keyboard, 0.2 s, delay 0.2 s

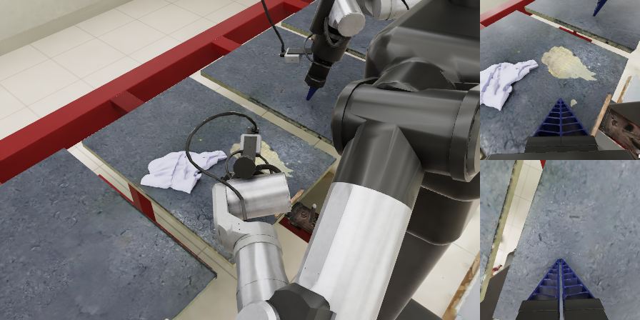R 204 724 944, -25 97 8, 30 0 95, 6. L 26 704 592, 4 67 74, 100 1 -6, 0. Camera 745, 0 73 69, 100 0 0

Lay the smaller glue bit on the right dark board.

R> f1 x6 L> d1 f4 w3
